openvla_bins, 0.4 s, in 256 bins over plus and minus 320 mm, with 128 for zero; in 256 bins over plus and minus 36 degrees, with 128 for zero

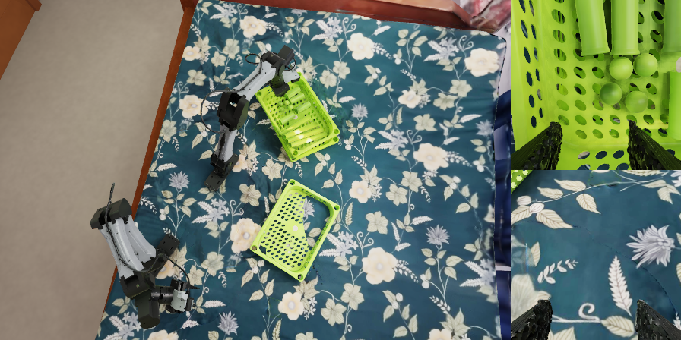R -224 466 1020, 76 30 58, -14 94 -30, 55. L 111 -358 1258, 21 17 96, 47 85 -25, 45. Camera 1265, 0 -29 -96

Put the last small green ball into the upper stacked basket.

128 128 128 128 128 128 150 128 127 125 128 128 128 140
